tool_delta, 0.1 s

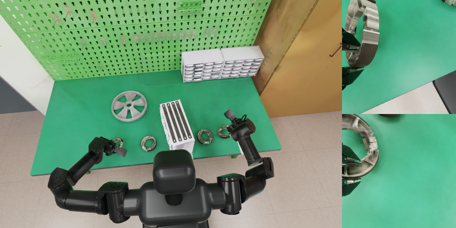R 415 1303 671, -8 90 42, 80 -20 57, 24. L -437 1304 496, -10 98 15, -38 11 -92, 26. Camera 1371, -2 85 52, 100 2 0

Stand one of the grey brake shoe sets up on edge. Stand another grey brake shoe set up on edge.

R502503487499485490476 L512503491503516496474
